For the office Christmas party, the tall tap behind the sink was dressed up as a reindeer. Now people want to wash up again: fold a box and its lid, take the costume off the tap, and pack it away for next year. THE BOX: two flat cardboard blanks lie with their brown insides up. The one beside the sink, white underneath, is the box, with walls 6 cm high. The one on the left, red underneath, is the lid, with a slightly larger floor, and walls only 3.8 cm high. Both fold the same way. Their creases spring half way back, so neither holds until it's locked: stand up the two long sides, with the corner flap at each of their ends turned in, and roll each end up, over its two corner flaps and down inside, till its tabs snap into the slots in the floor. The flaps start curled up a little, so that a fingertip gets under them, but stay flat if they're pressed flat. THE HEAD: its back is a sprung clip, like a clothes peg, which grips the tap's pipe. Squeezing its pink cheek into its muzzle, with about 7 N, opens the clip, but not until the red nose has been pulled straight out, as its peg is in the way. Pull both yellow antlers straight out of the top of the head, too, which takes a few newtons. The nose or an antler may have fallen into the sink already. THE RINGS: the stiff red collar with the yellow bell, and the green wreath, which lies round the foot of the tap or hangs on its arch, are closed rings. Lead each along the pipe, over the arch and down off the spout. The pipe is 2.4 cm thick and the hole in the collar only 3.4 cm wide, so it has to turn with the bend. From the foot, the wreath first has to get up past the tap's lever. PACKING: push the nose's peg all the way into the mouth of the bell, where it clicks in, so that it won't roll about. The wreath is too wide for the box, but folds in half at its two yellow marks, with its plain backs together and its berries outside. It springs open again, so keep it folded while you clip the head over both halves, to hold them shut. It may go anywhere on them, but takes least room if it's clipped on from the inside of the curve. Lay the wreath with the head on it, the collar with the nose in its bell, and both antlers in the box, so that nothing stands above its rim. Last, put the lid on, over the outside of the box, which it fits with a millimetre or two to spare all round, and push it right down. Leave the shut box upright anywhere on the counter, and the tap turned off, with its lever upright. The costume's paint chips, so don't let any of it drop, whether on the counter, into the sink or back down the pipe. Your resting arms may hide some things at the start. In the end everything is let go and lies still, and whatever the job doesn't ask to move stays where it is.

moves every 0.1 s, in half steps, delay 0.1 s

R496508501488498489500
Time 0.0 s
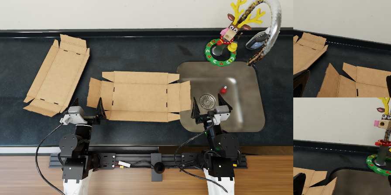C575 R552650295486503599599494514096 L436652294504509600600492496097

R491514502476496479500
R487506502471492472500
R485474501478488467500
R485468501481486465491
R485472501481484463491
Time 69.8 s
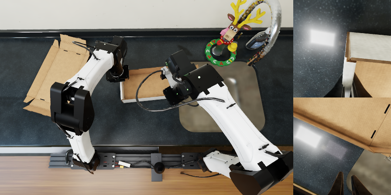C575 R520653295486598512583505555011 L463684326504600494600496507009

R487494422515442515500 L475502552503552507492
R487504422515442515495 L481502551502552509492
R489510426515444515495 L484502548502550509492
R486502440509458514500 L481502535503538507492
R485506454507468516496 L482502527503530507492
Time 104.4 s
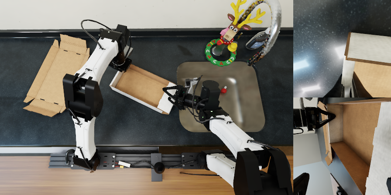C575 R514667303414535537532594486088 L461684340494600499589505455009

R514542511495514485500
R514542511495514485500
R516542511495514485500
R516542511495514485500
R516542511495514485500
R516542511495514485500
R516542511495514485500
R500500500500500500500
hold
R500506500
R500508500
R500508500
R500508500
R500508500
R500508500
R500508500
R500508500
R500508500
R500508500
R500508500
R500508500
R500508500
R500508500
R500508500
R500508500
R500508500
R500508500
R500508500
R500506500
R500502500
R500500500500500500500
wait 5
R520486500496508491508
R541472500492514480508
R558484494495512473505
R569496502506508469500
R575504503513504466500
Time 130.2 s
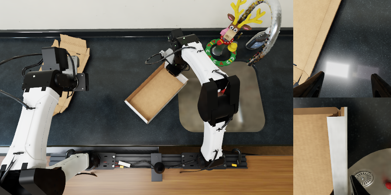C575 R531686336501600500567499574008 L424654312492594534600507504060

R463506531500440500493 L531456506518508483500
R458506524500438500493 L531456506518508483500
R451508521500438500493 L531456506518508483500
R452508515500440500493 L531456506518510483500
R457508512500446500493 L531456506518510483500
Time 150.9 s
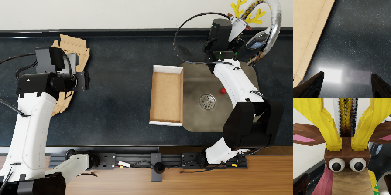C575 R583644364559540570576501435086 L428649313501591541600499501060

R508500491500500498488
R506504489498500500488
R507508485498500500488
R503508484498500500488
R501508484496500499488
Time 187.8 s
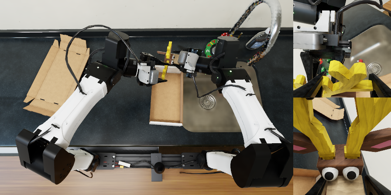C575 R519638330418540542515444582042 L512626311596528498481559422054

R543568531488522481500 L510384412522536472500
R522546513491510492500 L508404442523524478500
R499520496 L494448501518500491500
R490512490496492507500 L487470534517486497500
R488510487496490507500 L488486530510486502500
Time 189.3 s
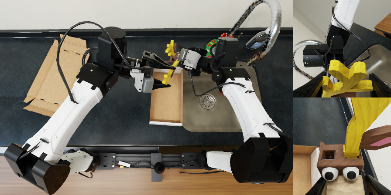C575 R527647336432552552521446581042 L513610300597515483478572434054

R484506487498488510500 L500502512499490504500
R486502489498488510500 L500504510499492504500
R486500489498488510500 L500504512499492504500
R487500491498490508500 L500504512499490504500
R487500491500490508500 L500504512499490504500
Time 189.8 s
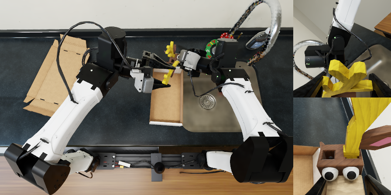C575 R527648335431552551521447582042 L513610300597515483478572434054

R487500491500490508500 L497504514499490504500
R487500491498490508500 L497504514499490504500
R488500489498490508500 L497504514499490504500
R488500489498490508500 L500504512499490504500
R488500489498490508500 L500504512499490504500
R488500489498490508500 L498504512499492504500
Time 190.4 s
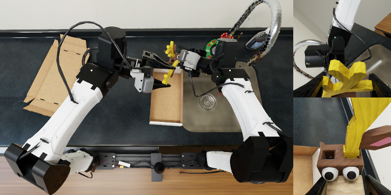C575 R527648335431551551521446582042 L513610300598515483478572434054

R488500489498490508500 L498504512499492504500
R488500489498490508500 L498502510499492504500
R489502492499492506500 L500502510499492504500
R493502494499494504500 L500502510499492504500
R495502495 L500502510499492504500
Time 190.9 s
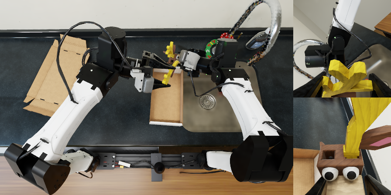C575 R526647335428550549520447583042 L513610300597515484478571434054

R496502497 L498502510499492504500
R498502498 L498502512499492504500
R498504498 L498502512499492504500
R498504498 L500500510502492502500
R498504498 L500500510502492502500
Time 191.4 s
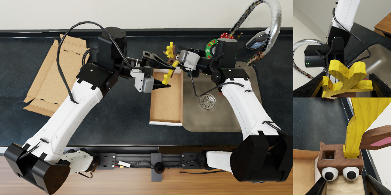C575 R525647334428549548520448583042 L513610300597515483478571433054

R498504498 L500500510502492502500
R498504498 L500502510499492504500
L500502510499492504500
L498502512500492502500
L498502512500492502500
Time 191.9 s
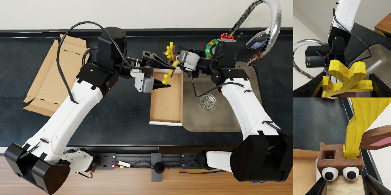C575 R525648334427549548519448583042 L513610300597515484478571433054

L498502510499492504500
L500504508499492504500
L500504510499492504500
L498502510499492504500
L498502512499492504500
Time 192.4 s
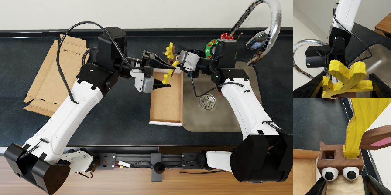C575 R525648334427549548519448583042 L513610300598515484478571434054

L490504520486488507500
L481506531473484511500
R524494482 L484504538469482514500
R548488465498502500500 L491502543467482514500
R562480456498504500500 L500508541469482512500
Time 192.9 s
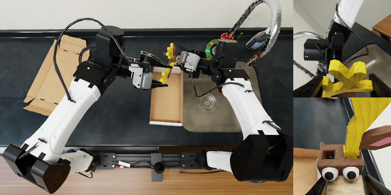C575 R527649333428551547520450584042 L511610302597518485477561424054

R563470452506506499500 L502514541467482514500
R559470449511508498500 L502516541464480515500
R558484445507510497500 L502514541466480516500
R561494449503516495500 L502516541466480516500
R567498454502520492500 L504516542466478516500
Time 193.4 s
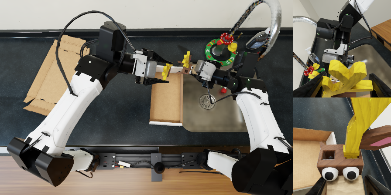C575 R542650323432553551527454585042 L512612305597521486478543412054

R566498456502522490500 L504516542467478514500
R568494455504524491500 L504518540464478515500
R571490451506526491500 L505520538464480515500
R571486451507526493500 L507520536466480516500
R566478448513526497500 L507520536464480515500
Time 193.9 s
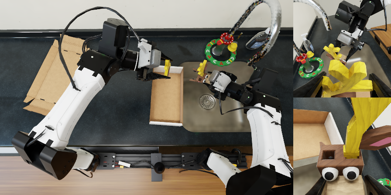C575 R557652314443555561541455579042 L513614309596526489483522404054

R560472445516526499500 L507520536464478515500
R545468448518522502500 L507520534467480514500
R521472468514510501500 L509522537462478515500
R501482484510502500500 L511524537458476518500
R493488493 L511528537453474519500
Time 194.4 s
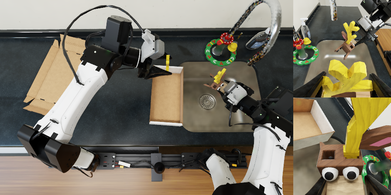C575 R568649305455551573553449568042 L514617313595530491491499400054

R495488495 L513530537453472519500
R498484498 L513530535453472519500
R498486498 L514532533451472521500
R498486498 L514532533451470521500
R498486498 L514532533453470519500
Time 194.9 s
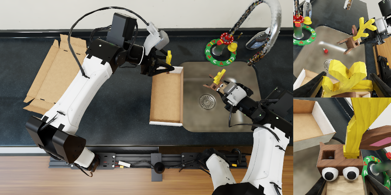C575 R568649304454550573553450568042 L515621317592538493506469405054

R498486498 L512534531453470519500
R498486498 L510534531453470521500
R498488498 L510534531453468521500
R498492498 L512534531455468519500
L510536531455468519500
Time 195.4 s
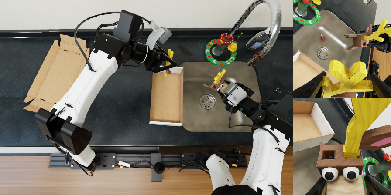C575 R567648304454549574553448567042 L517626321589546495526442423054

L508538528455466521500
L508540528455466521500
L509538526457466522500
L507538526457464520500
L507540526459464522500
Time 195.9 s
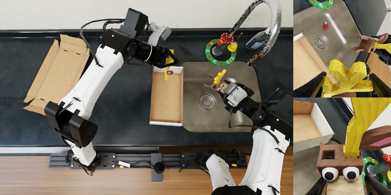C575 R567648304454549574552447567042 L518631323585553495542427446054

L505540526457464522500
L505542526459464522500
L503544525461462523500
L503544523461462523500
L504542521461462523500
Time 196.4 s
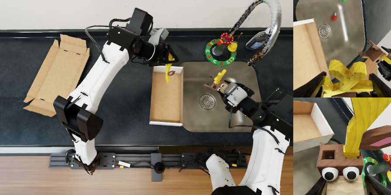C575 R567647304454549574552447567042 L519636326579560495558422476054

L502544521461460523500
L500544520462460525500
L500546520462458525500
L500546520464458525500
L498546518464458525500
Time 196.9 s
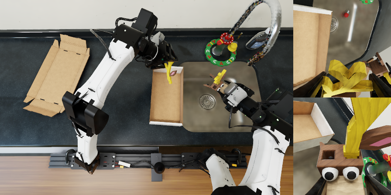C575 R567648304454549574552447567042 L520642327573568494568427509054

L496546518464458525500
L496546518466458526500
L494548517466456526500
L495548515468456526500
L493548513468454528500
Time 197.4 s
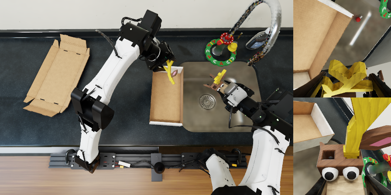C575 R567648304454549574552447567042 L519648328566575493570442541054

L493548513468454528500
L491550513470454528500
L489550514472454529500
L487552512472452529500
L489552512474452529500
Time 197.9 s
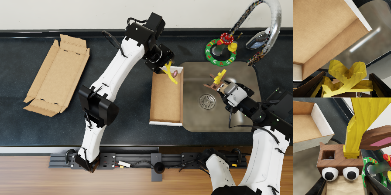C575 R567648304454549574552447567042 L519654329557581491563462568054

L488554510473452531500
L486556507473452531500
L486562507475452532500
L484562509477452532500
L486550507485464525500
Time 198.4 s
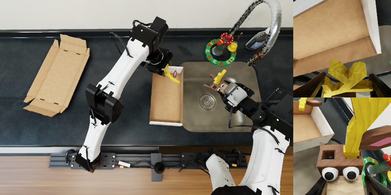C575 R567648304454549574552447567042 L517662329548587490547484587054

L488546508489472522500
L489544506492478519500
L487550503492482519500
L487554502492484517500
L488554500494486517500
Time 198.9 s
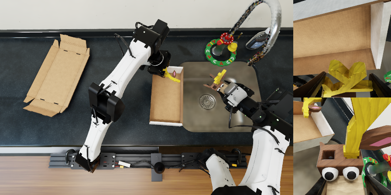C575 R567648304454549574552447567042 L517667330544589490534494594054

L488550500494488517500
L488540500497488516500
L490536500497490516500
L488532500497492514500
L490524500500494512500
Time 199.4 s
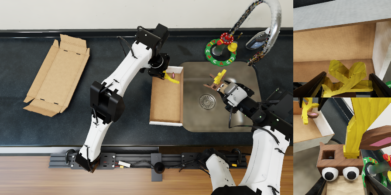C575 R567648304454549574552447567042 L516671329542590489530498595054

L490524500500494512500
L490524500500496512500
L489520502500496512500
L491520502500496512500
L491520502502496511500
L493520505502496511500
L491520502502496511500
L491520502502496511500
L492520500502498511500
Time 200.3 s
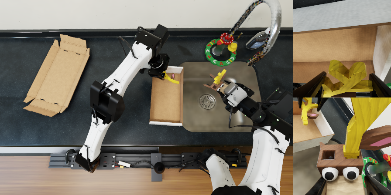C575 R567648304454549574552447567042 L516672329541591489529499596054

L490518500500498512500
L492516500502498511500
L493516503502498511500
L491516502502498511500
L493516503502498511500
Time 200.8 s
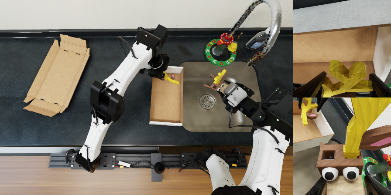C575 R567648304454549574552447567042 L516672329541591489529499596054

L493516505502498511500
L493516505502498511500
L493516505502498511500
L493516505502498511500
L493516505502498511500
L495516505502498509500
L495514505503496507500
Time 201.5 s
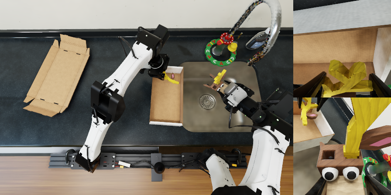C575 R567648304454549574552447567042 L516672329540591489529499596054

L495514503501498506500
L494516501501498506500
L494516501501498506500
L494516501500498508500
L494514501500498508500
L494514501500498508500
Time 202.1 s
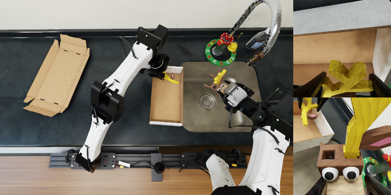C575 R567648304454549574552447567042 L516672329539591489529499596054

L496514501501498506500
L496514501501498506500
L496514501501498506500
L494514499499498506500
L494514499499498506500
L494514499499498506500
L494514499499498506500
L494514499499498506500
L494514499499498506500
L496512499499498506500
L498510500
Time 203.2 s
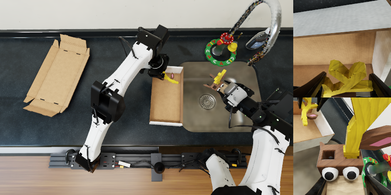C575 R567648304454549574552447567042 L515673330538592490528499596054

L498510500
L500506502
hold
hold
hold
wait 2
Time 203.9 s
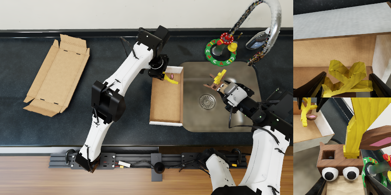C575 R567648304454549574552447567042 L515674329537592490528499596054

hold
hold
L502496502
L502496502
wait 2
L504514501
L506532501
L507550497500502500500
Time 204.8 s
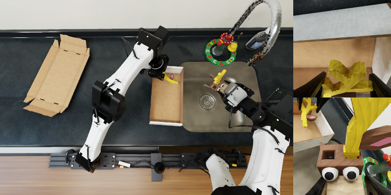C575 R567648304454549574552447567042 L516676331538592491528498596054

L504558491498502502500
L504554491
L502548490500502500500
L500542492
L496528489
